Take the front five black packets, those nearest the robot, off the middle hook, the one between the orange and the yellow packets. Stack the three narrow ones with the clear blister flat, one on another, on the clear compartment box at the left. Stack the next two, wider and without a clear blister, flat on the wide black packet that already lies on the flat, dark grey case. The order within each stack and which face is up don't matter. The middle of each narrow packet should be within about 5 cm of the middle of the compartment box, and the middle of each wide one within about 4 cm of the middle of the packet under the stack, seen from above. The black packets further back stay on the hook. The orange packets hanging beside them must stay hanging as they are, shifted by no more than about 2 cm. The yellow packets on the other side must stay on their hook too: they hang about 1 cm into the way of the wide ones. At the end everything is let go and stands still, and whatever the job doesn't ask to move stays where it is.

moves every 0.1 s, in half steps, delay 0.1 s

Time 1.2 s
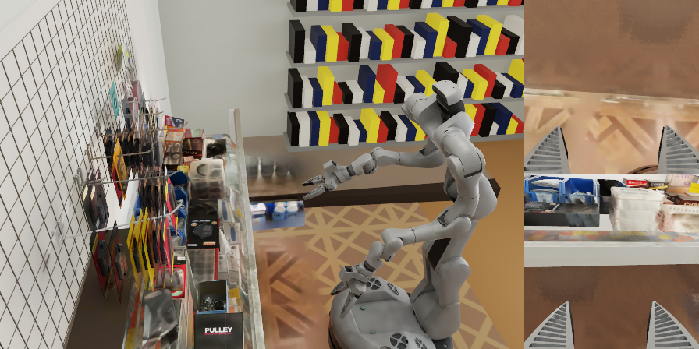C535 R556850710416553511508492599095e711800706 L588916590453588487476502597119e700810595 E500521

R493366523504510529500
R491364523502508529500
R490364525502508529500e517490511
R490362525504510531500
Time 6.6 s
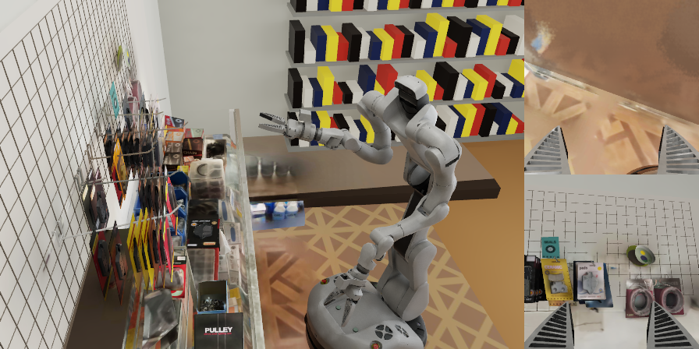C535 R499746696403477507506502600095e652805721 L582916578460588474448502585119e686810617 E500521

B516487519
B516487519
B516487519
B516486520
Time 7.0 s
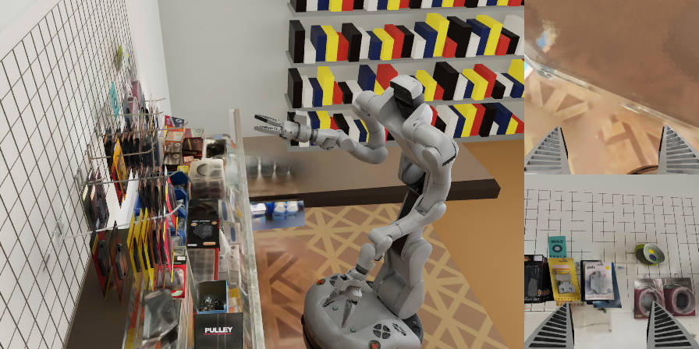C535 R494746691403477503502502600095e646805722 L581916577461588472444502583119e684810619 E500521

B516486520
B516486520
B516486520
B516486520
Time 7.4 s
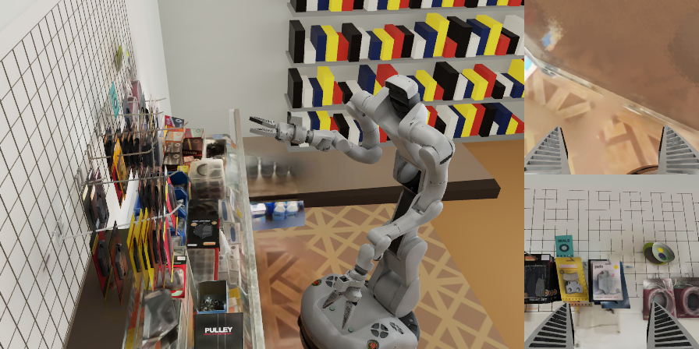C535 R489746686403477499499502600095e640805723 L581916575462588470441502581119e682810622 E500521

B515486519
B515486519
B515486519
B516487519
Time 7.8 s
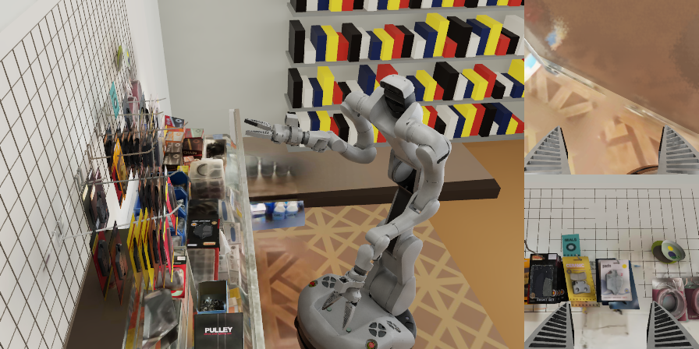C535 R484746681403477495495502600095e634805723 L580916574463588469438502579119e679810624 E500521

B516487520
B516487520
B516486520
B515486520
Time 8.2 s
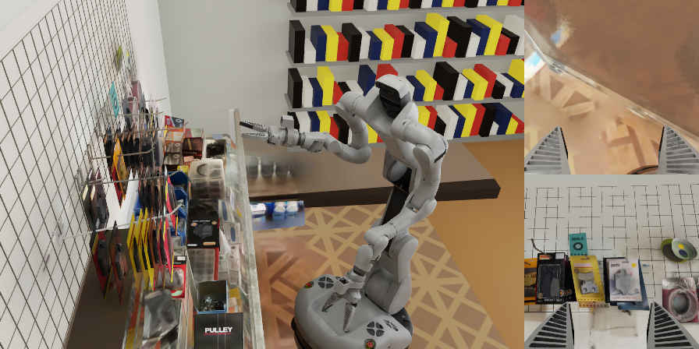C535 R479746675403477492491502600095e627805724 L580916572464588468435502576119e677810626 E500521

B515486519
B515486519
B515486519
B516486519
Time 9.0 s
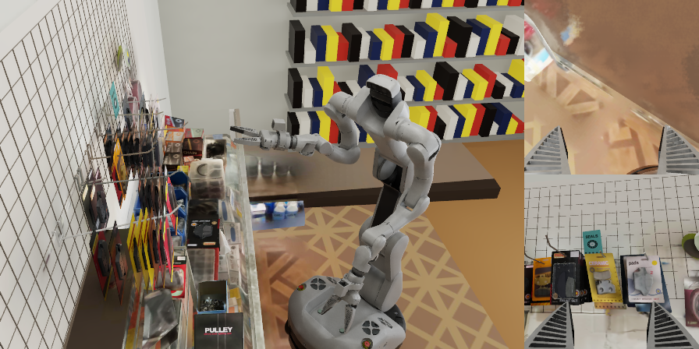C535 R471746664404477484483502599095e615805723 L579916568467588465430502571119e672810630 E500521

B515486520
B515486519
B515486519
B516486519
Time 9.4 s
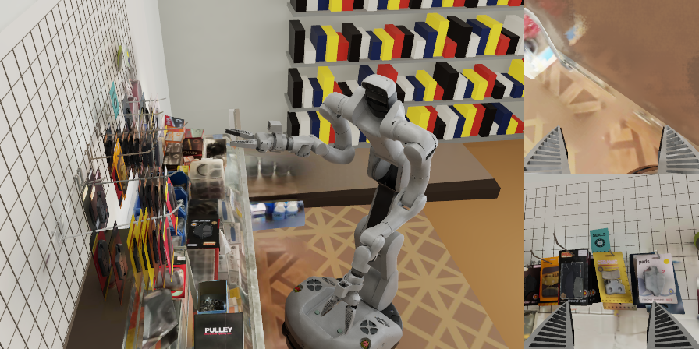C535 R467746658405477480479502598095e608805723 L579916567468588464427502568119e669810632 E500521

B516486520
B516486520
B515486520
B515486520
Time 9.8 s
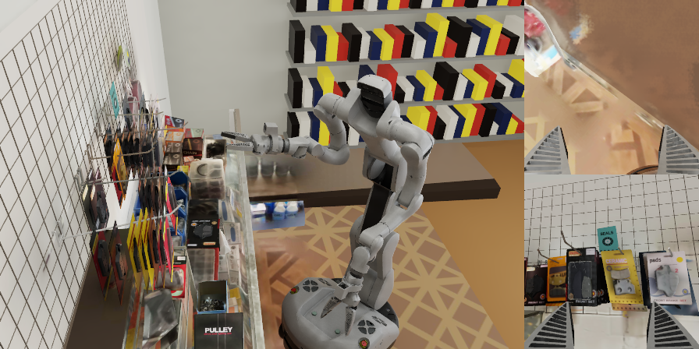C535 R463746652405477477476502597095e602805722 L578916565470588462424502565119e666810633 E500521

B515486519
B515486519
B515486519
B515486519
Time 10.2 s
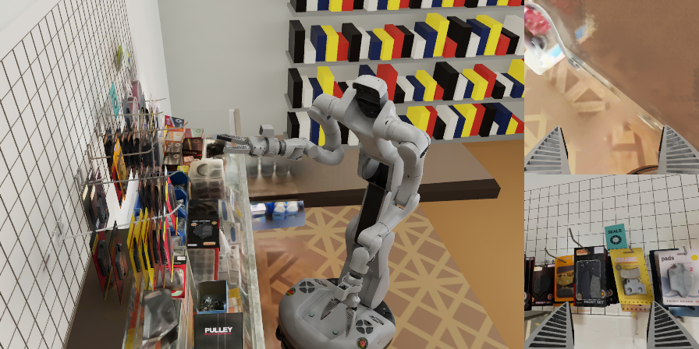C535 R460746646406477473472502596095e596805721 L578916563471588461422502562119e663810635 E500521

B515486520
B515486520
B515486520
B515486520
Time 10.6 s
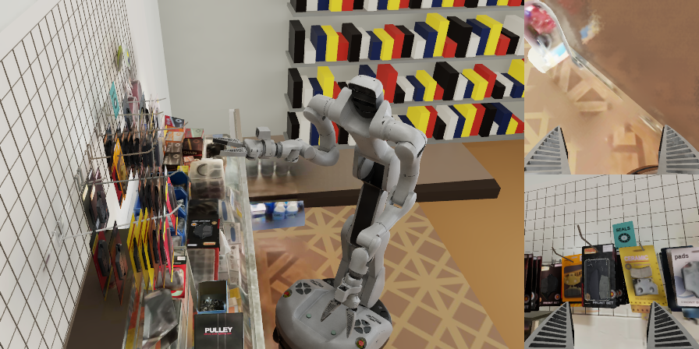C535 R457746639408477469468502595095e590805720 L578916561473588460419502559119e660810637 E500521

B512489514
B508492508
B505495503
hold
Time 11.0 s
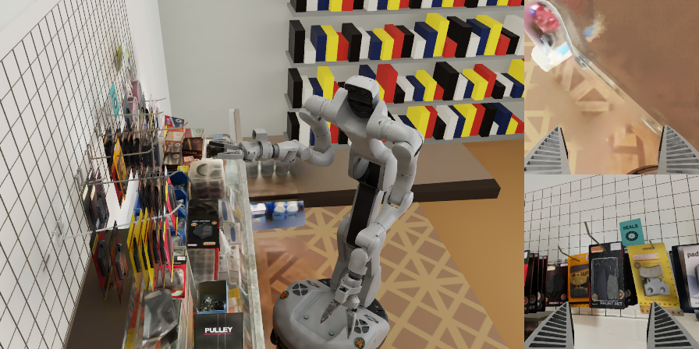C535 R454746635408477467466502594095e585805719 L578916560474588459418502557119e658810638 E500521

hold
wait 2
R485498489500504503500
R474496478500508506500
R451488460499516511500
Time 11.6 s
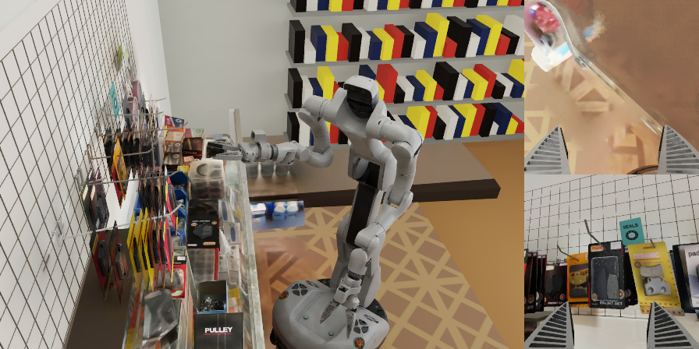C535 R452746633408477468467502594095e582806716 L578916560474588459418502557119e658810638 E500521

R434482446499520514500
R418476431496524517500
R408472425496526519500
R417472429494524518500
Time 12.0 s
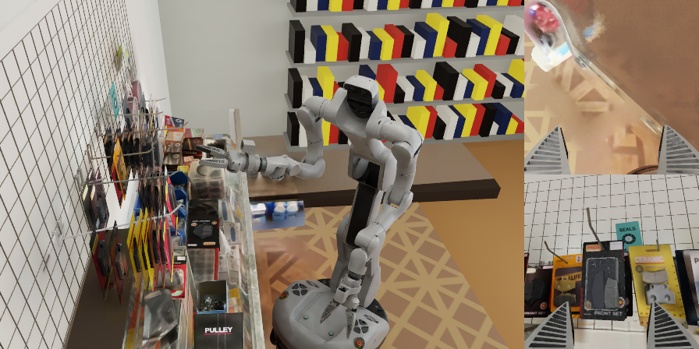C535 R438745622407468483482500598095e569808698 L578916560474588459418502557119e658810638 E500521

R427472438496522517500
R447476453498516513500e432480429
R463480466498510510500
R483486483500504506500
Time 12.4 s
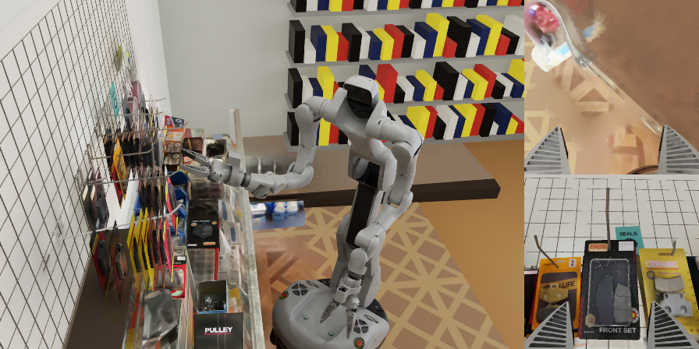C535 R424742612409459496495501600095e555806681 L577916560474588459418502557119e658810638 E500521

R493492495
hold
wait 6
R483492499
R465484498500502500500
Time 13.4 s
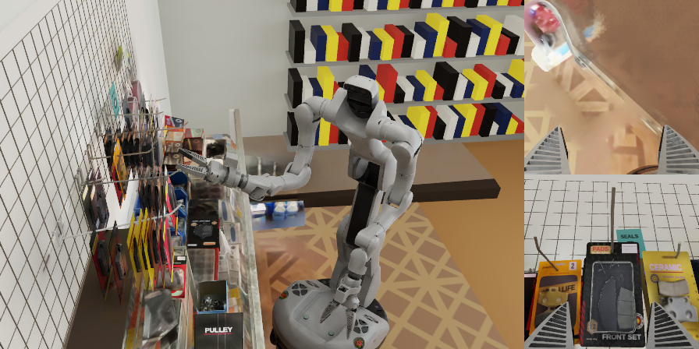C535 R422740610409458497496501600095e551804678 L577916560474588459418502557119e658810638 E500521

R448478497
R438476495498502501500
R448480494
R464486494
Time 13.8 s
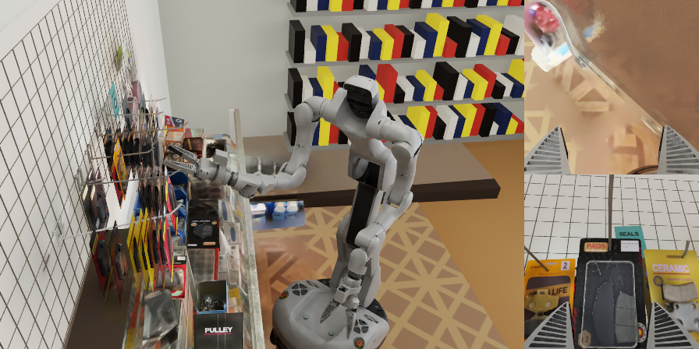C535 R412737611409457499498501600095e545802674 L577916560474588459418502557119e658810638 E500521

R472494495e487488482
R475498495e491490484
R489498493499500498494
R497498497500500500494
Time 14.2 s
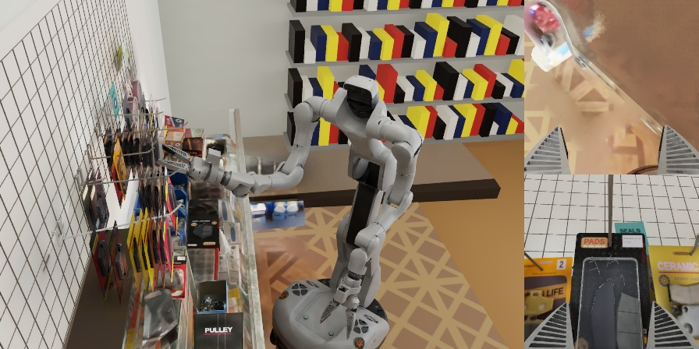C535 R406736610410457499498502600094e542800671 L577916560474588459418502557119e658810638 E500521

R500500497500500500488
R502500499500500500488
R502500499500500500488
R502500499500500500488
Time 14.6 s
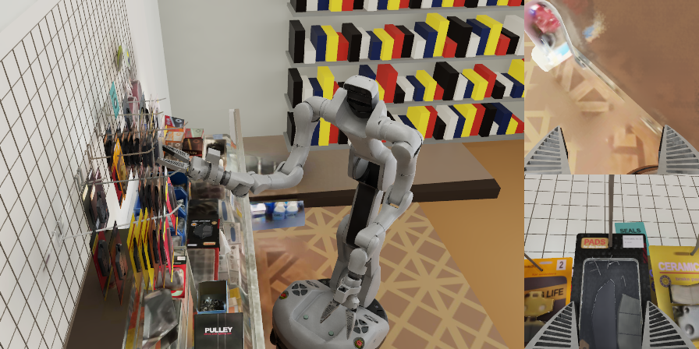C535 R406735610409458499498502600082e541800671 L577916560474588459418502557119e658810638 E500521

R500500500500500500494
R500500500500500500494
R500500500500500500494
R500502500500500500504
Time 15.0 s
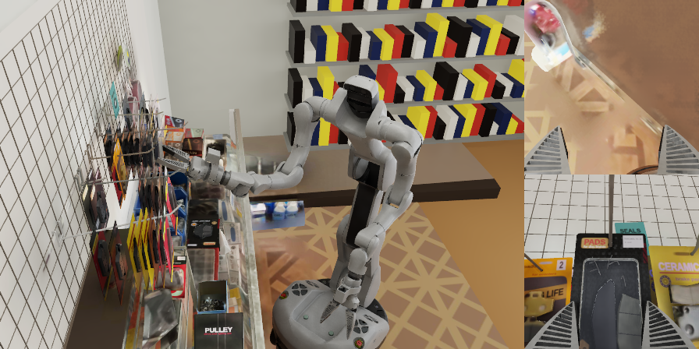C535 R406735610409458499498502600082e542800671 L577916560474588459418502557119e658810638 E500521

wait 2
R509498498
R519494497500498500500
R538496499500496494500
R551500502499494490500
R561502504501494486500
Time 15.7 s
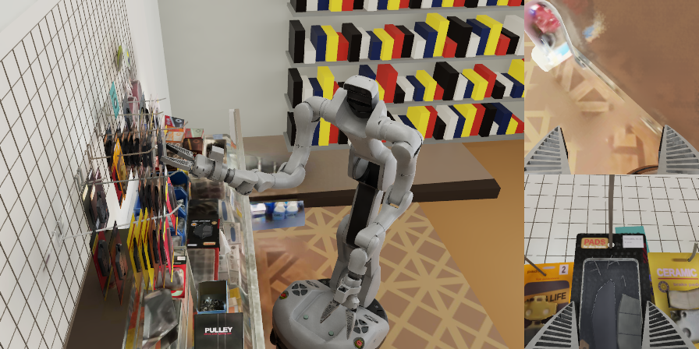C535 R411733610409459498497502600082e545801671 L577916560474588459418502557119e658810638 E500521

R564502504501494483500
R565502506502496480500
R565500508502496480500e529506512
R556500508501496483500e513508515
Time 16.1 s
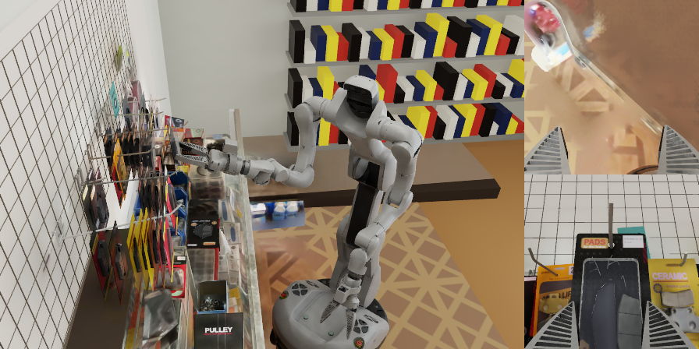C535 R425732611405470494493502600082e555802673 L577916560474588459418502557119e658810638 E500521

R548498507504496486500
R542498504501496489500
R541496505501498492500
R532490504e496502501
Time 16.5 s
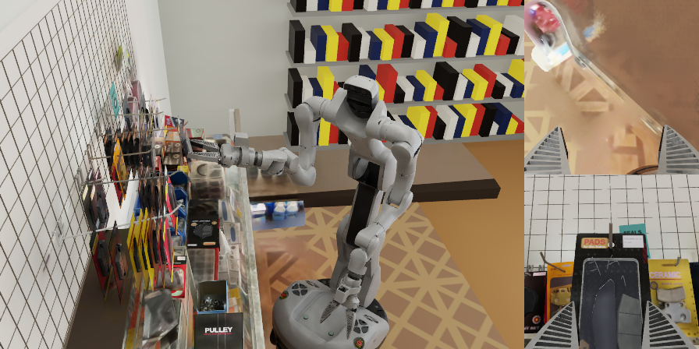C535 R435731612403478491491502600082e558802673 L577916560474588459418502557119e658810638 E500521

R525482505e486500499
R523472502
R527470501
R527468504
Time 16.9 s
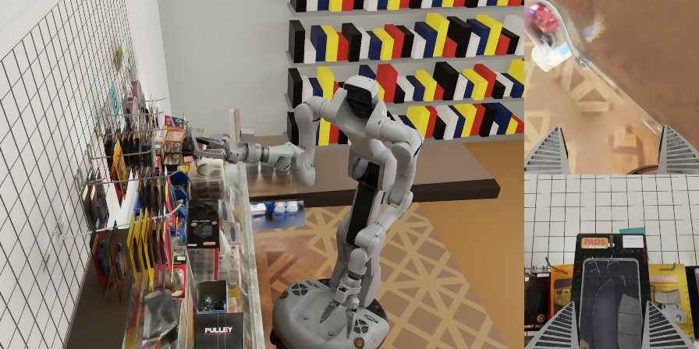C535 R440728613402480491491501600082e558802673 L577916560474588459418502557119e658810638 E500521

R528468502
R541478505499498498500
R552488503
R528526492506488500500
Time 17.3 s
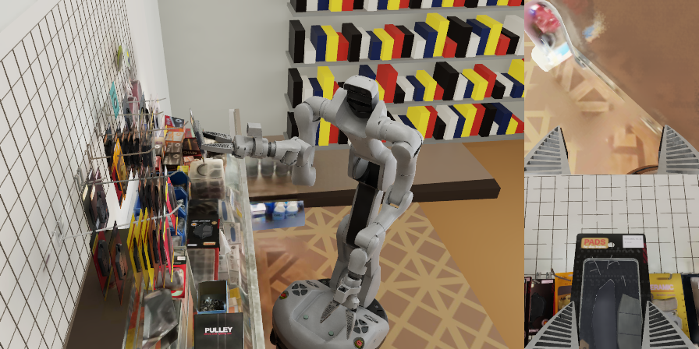C535 R448723613402480490490501599082e559802673 L577916560474588459418502557119e658810638 E500521

R501564476511478504500
R475598464516466507500
R463616456519460507500
R459626454523458509500
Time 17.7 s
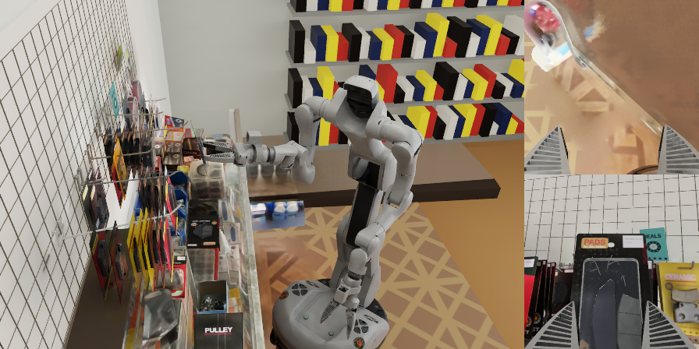C535 R446735608406479472473494596082e558807687 L578916560474588459418502557119e658810638 E500521

R460628450523458509500
R462632451524458506500
R463630453525456505500
R468626456528458500500
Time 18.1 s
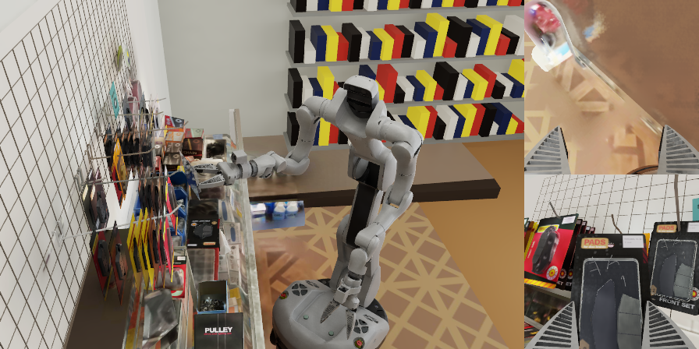C535 R437759599420481443446478582082e551811710 L578916560474588459418502557119e658810638 E500521

R473620462530462496500
R481610469534468490500
R487602475535472486500
R492590478537474482500
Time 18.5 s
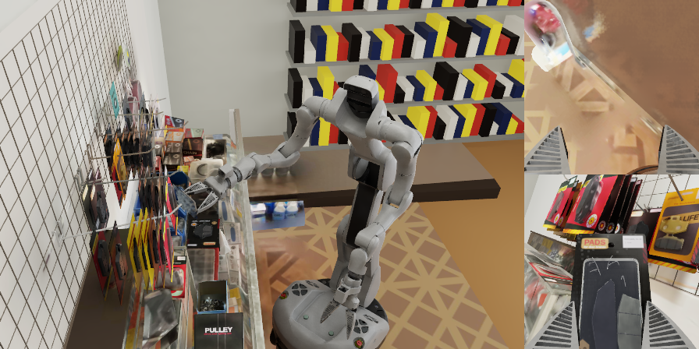C535 R433783593438500422426466559081e538808720 L578916560474588459418502557119e658810638 E500521

R493582482539476481500
R496572485539480481500
R497564490539484481500
R504560489540486479500
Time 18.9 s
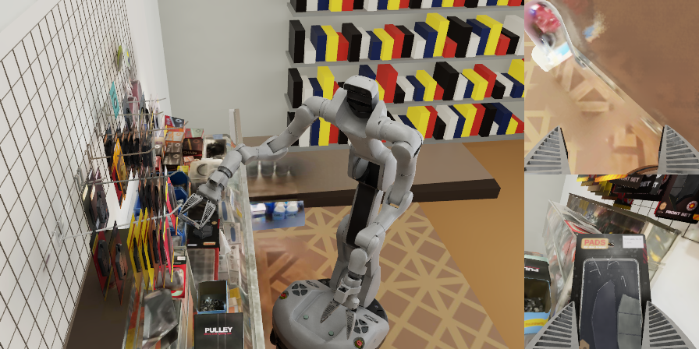C535 R433801591453530417414465536081e522802720 L578916560474588459418502557119e658810638 E500521

R504556492542486478500
R500548494540488479500
R496542495540490479500
R498540494540490479500
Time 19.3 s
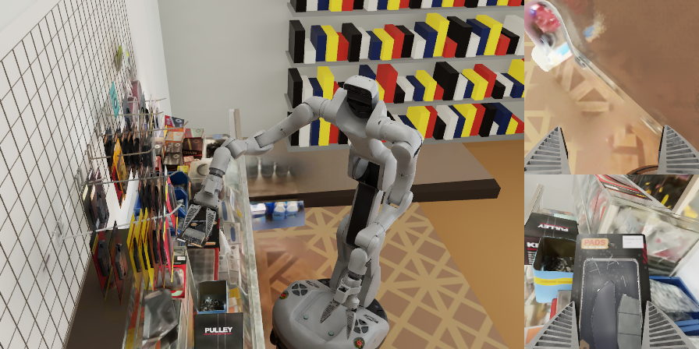C535 R437816590469561427405472516081e504791712 L578916560474588459418502557119e658810638 E500521

R491532495537490479500
R489528493536490480500
R484524493537492482500
R487532488533492483500
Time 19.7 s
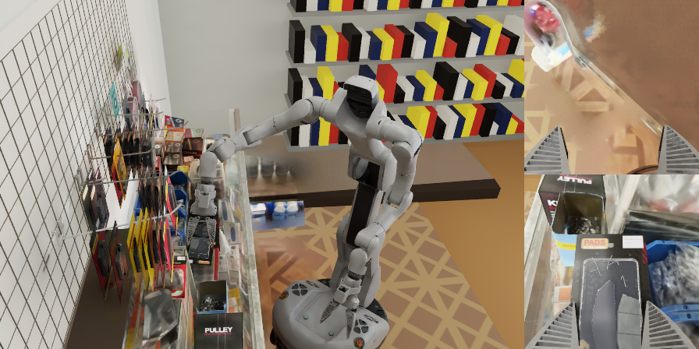C535 R441830591488584447401486500081e492777698 L578916560474588459418502557119e658810638 E500521

R487540482528492484500
R493554482514494491500
R493556480503498497500
R499554493
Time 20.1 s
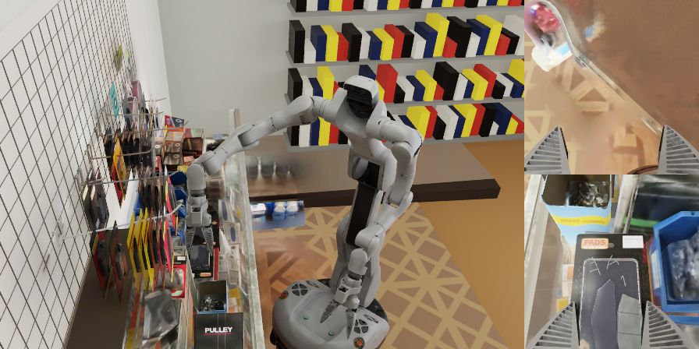C535 R439840589498592462400495494081e489768682 L578916560474588459418502557119e658810638 E500521

R506544500e506510500
R503522500e498504507
R500504500
R496494498
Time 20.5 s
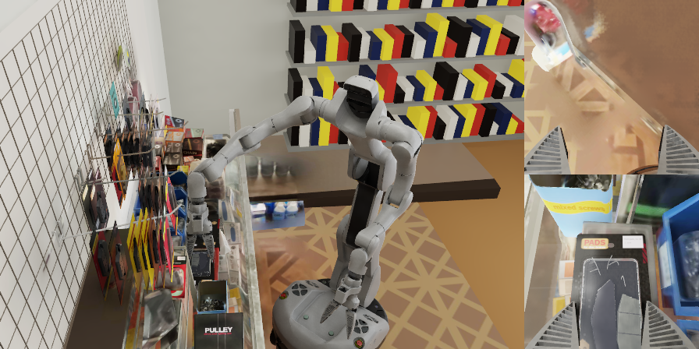C535 R440848589498593463400496494081e491769680 L578916560474588459418502557119e658810638 E500521

hold
hold
R502498496
hold
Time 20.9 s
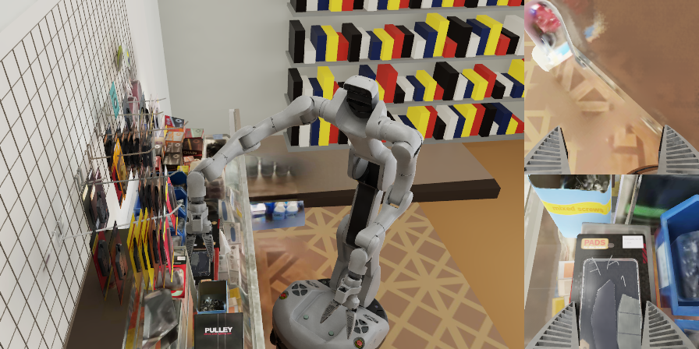C535 R439847589498593463400496494081e490769680 L578916560474588459418502557119e658810638 E500521

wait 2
R498502501
R497504500499500498500
R497504503
R498504501497500497500
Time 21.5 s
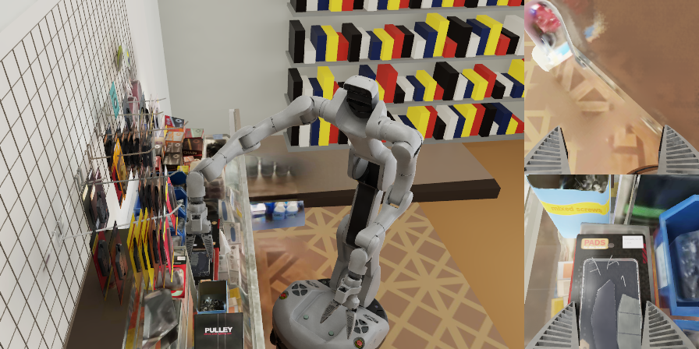C535 R439848588499593462400496494081e490769680 L578916560474588459418502557119e658810638 E500521

R500504500
R497506503
R500508503
R501508502
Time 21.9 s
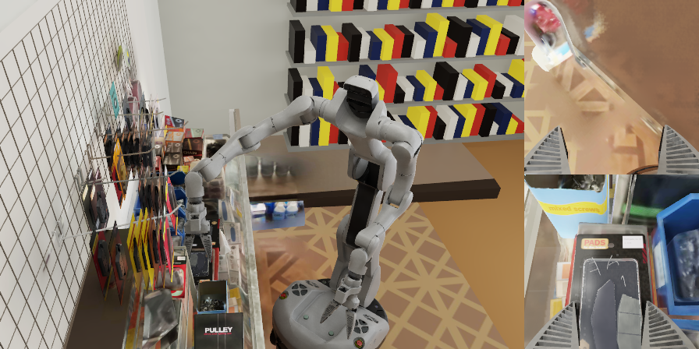C535 R438848589499592461400497494081e490769680 L578916560474588459418502557119e658810638 E500521

R503508500500498497500
R504508502
R500504500
R500504500
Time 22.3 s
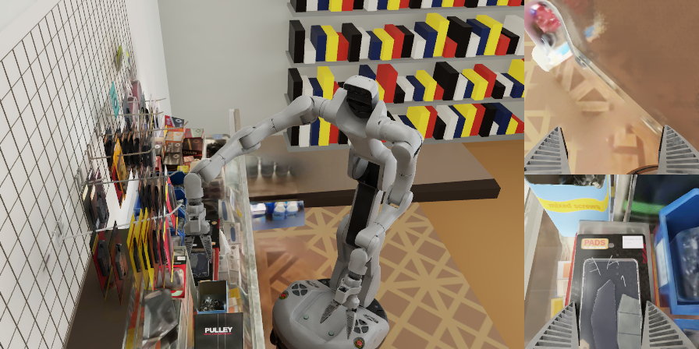C535 R438850589501592461400498494081e491769679 L578916560474588459418502557119e658810638 E500521

R502506499
R503506500
R501508502e495498507
R500508503e495498507
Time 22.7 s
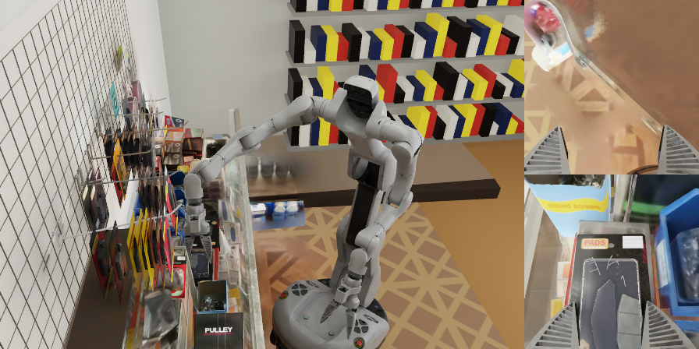C535 R438850588501592461400498493081e491769679 L578916560474588459418502557119e658810638 E500521

R500500500
hold
hold
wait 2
R500502500500500500516
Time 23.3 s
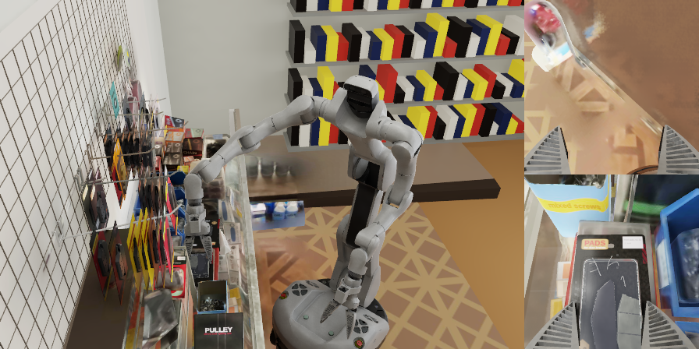C535 R438850588501592461400498493081e491768680 L578916560474588459418502557119e658810638 E500521

R500500500500500500516
R500500500500500500511
hold
hold
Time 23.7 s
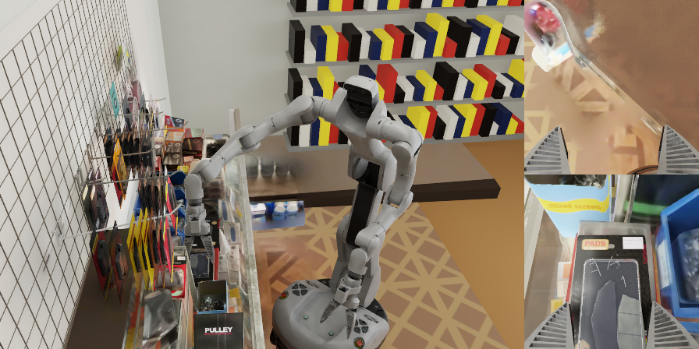C535 R438850588501592461400498493095e490768680 L578916560474588459418502557119e658810638 E500521

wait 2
R498482501
R498462501
R482428494490502503500
R468406490481506508500
R454418492469510513500
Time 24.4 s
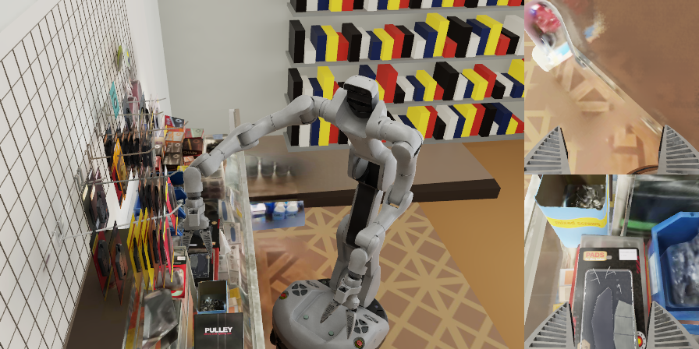C535 R437842587500591459400497494095e489766682 L578916560474588459418502557119e658810638 E500521

R447440492462514514500
R445456497462514514500
R449460495462512514500
R456456498462514516500
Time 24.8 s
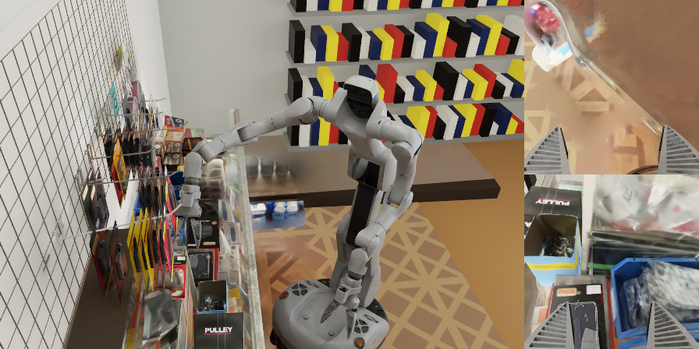C535 R424822583485573434401486507095e488772698 L578916560474588459418502557119e658810638 E500521

R463458500462516516500
R477462506466518515500
R483460511467520517500
R494458515467524517500
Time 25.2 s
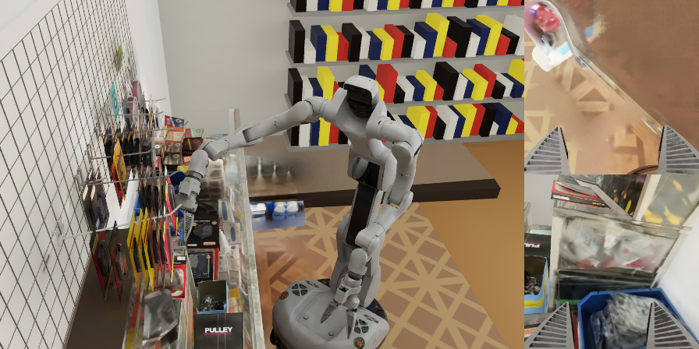C535 R414809582466549420406477526095e495781711 L578916560474588459418502557119e658810638 E500521

R505460519469526516500
R516460523472526516500
R520456527472528516500
R524452532473532517500e584562516
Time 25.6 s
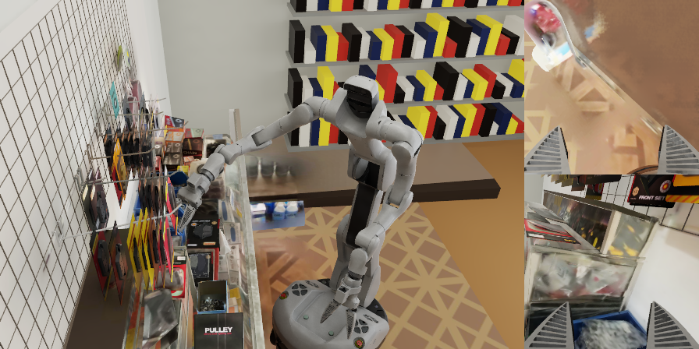C535 R412797586445525421417472549095e506792720 L578916560474588459418502557119e658810638 E500521

R527450535473534517500e585560505
R530448535472532516500
R528446537473532515500
R525444536473534515500
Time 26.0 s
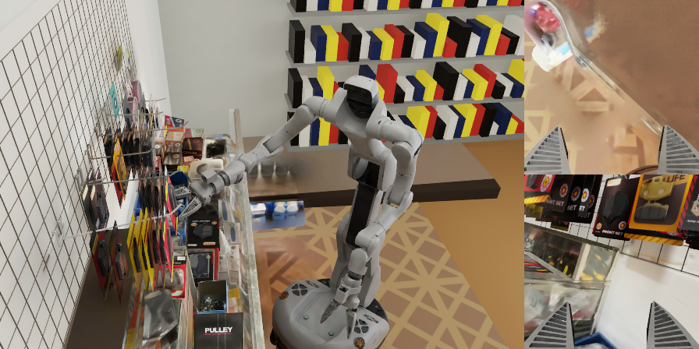C535 R415785593425502434436473572095e521802721 L578916560474588459418502557119e658810638 E500521

R525440536473534517500
R524438538473534517500
R521436537473534517500
R518434537470534517500
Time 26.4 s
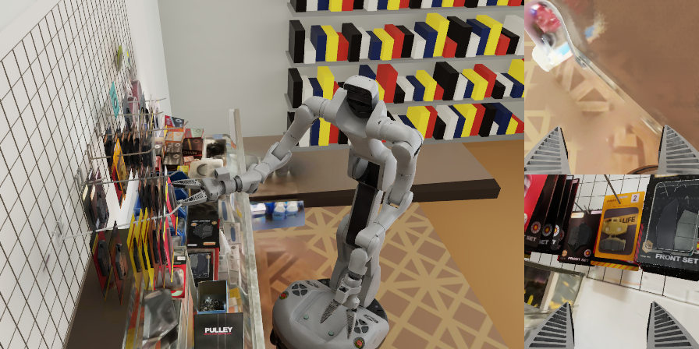C535 R419773600412482456460481589095e532807714 L578916560474588459418502557119e658810638 E500521

R518432537470534517500e552512415
R517428536471534519500e553506401
R517430533472534516500
R498418520478524511500
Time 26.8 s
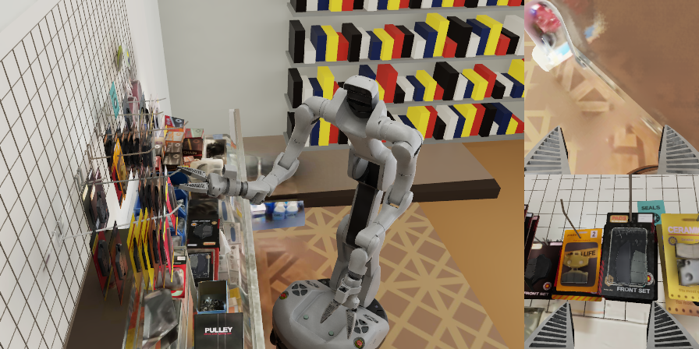C535 R422759608408463484486494599095e540809699 L578916560474588459418502557119e658810638 E500521

R479402510484516508500e505480412
R474418503492508506500e511482429
R479450494
R488478495
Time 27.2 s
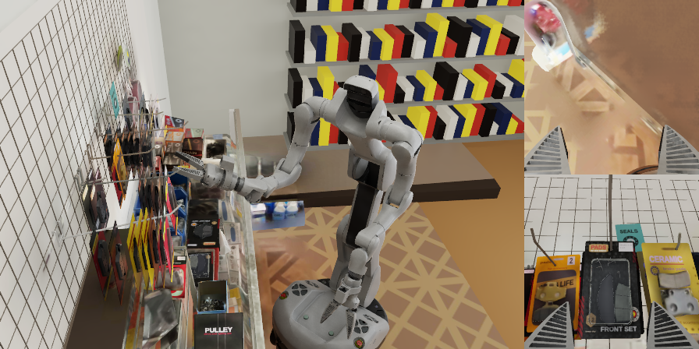C535 R419743610410457497495502600095e542806684 L578916560474588459418502557119e658810638 E500521

R496488498e507496486
Re509498489
hold
hold
